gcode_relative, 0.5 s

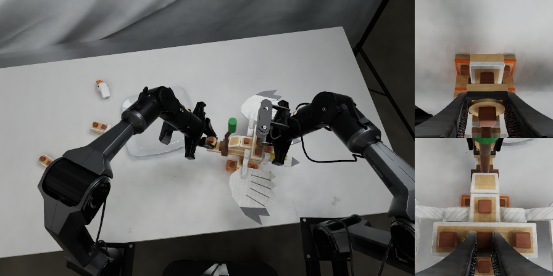R 248 -150 175, 14 48 -87, 96 -29 0, 13. L 289 -15 116, -15 -49 -86, 96 -29 0, 30. Camera -20 -13 840, 40 1 -92, -11 -99 -6

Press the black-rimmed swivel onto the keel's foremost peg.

T1 G91 G1 X0.0 Y0.0 Z0.0 A0.0 B0.0 C0.0 S0.0
T2 G91 G1 X0.1 Y-1.1 Z-1.1 A0.0 B0.0 C0.0 S0.0
